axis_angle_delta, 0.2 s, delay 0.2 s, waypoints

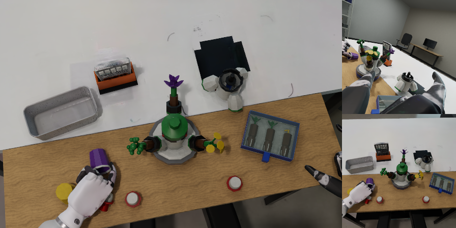R 341 -283 220, 67 74 5, 69 -65 33, 92, tips 1 72 171, 2 176 175, -12 94 122, -29 102 125, -46 105 121. L 413 213 25, 82 1 -57, 22 -93 31, 50, tips -3 98 159, -3 169 162, 11 110 106, 31 106 108, 49 108 108. Camera 181 63 1005, 34 -5 -94, -15 -99 0

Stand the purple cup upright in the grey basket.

right position: 0.0 0.0 0.1; rotation: 0.61 -0.19 -0.77 0.5
left position: 0.0 0.0 2.2; rotation: 1.00 -0.02 -0.04 0.4; gripper: 0.2; thumb: 0.0 0.0 0.0; index: 0.0 0.0 0.0
